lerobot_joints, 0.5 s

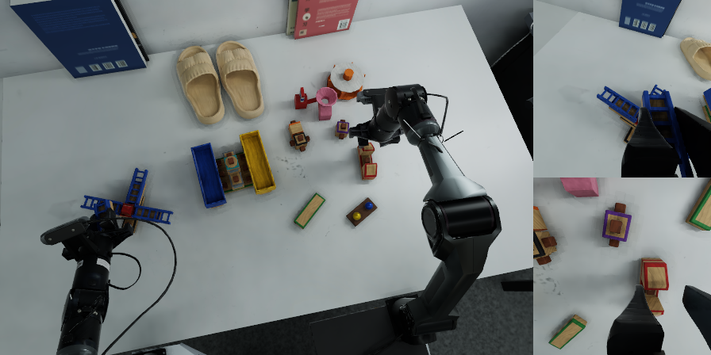R joints -4 118 -93 2 68 4, 413 -317 78, 0 -1 -100, -13 -99 0, 47. L joints 6 67 -27 35 -4 -46, 332 325 152, 83 5 -56, 16 -98 15, 31. Camera 118 13 930, 29 -6 -96, -19 -98 0
{"right_j1.pos": -3.9, "right_j2.pos": 117.6, "right_j3.pos": -93.4, "right_j4.pos": 2.2, "right_j5.pos": 68.2, "right_j6.pos": 3.6, "right_grip.pos": 47, "left_j1.pos": 6.0, "left_j2.pos": 67.4, "left_j3.pos": -27.5, "left_j4.pos": 35.1, "left_j5.pos": -3.5, "left_j6.pos": -45.6, "left_grip.pos": 31}

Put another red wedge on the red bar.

{"right_j1.pos": -3.9, "right_j2.pos": 117.6, "right_j3.pos": -93.4, "right_j4.pos": 2.2, "right_j5.pos": 68.2, "right_j6.pos": 3.6, "right_grip.pos": 47, "left_j1.pos": 24.5, "left_j2.pos": 73.0, "left_j3.pos": -18.5, "left_j4.pos": 64.8, "left_j5.pos": -34.1, "left_j6.pos": -40.5, "left_grip.pos": 17}
